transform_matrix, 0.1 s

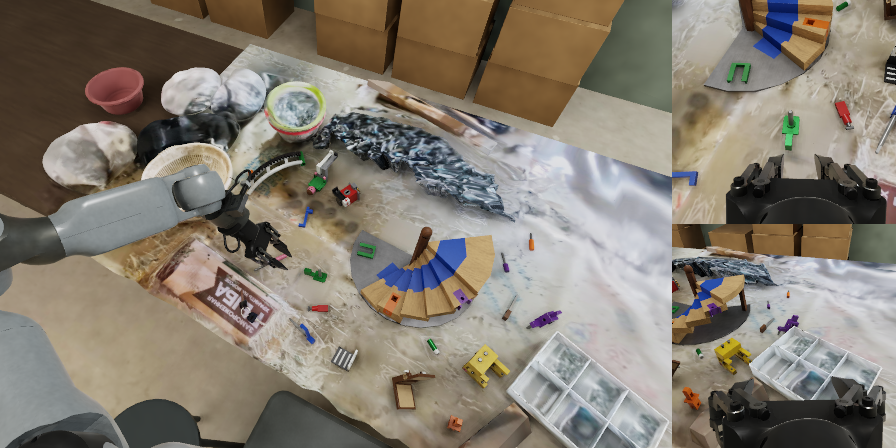R 288 -465 230, 75 28 -60, 33 -94 -2, 89. L 474 259 78, 14 -55 -83, -97 -24 -1, 36. Camera 135 -39 949, 47 23 -85, 44 -90 0
right matrix: 0.571 0.332 0.751 0.288 0.180 -0.943 0.280 -0.465 0.801 -0.024 -0.598 0.230; gripper: 0.089
left matrix: 0.191 -0.972 0.137 0.474 -0.803 -0.235 -0.548 0.259 0.565 -0.005 -0.825 0.078; gripper: 0.036

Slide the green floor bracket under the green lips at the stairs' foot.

left matrix: 0.134 -0.988 0.078 0.492 -0.843 -0.155 -0.515 0.243 0.520 0.003 -0.854 0.059
